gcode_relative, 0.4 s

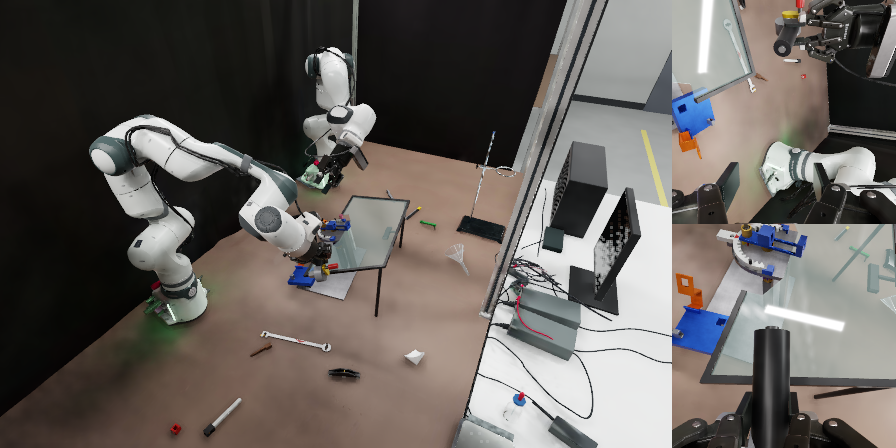R 465 -324 297, 6 57 -82, 87 37 32, 32. L 333 -90 410, -15 -82 -56, -12 -55 83, 65. Camera 954 -1103 1122, -39 70 -60, 88 48 0

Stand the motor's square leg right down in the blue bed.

T1 G91 G1 X-24.4 Y38.1 Z15.3 A1.8 B-2.2 C6.4 S0.0
T2 G91 G1 X-0.2 Y-0.4 Z0.2 A0.0 B0.0 C0.0 S64.6
